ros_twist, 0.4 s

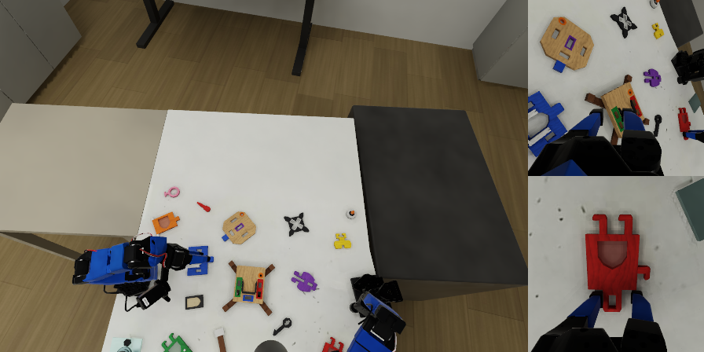R -186 -199 17, 2 -1 -100, -39 -92 0, 32. L 41 126 144, 18 -71 -68, -38 -69 62, 23. Camera -90 -19 824, 47 2 -88, 8 -100 2

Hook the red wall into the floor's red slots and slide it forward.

right_twist: {linear: {x: 0.003, y: 0.003, z: -0.004}, angular: {x: 0.00, y: 0.00, z: -0.01}}
right_gripper: {position: 0.031}
left_twist: {linear: {x: 0.000, y: 0.000, z: 0.000}, angular: {x: 0.00, y: 0.00, z: 0.00}}
left_gripper: {position: 0.024}
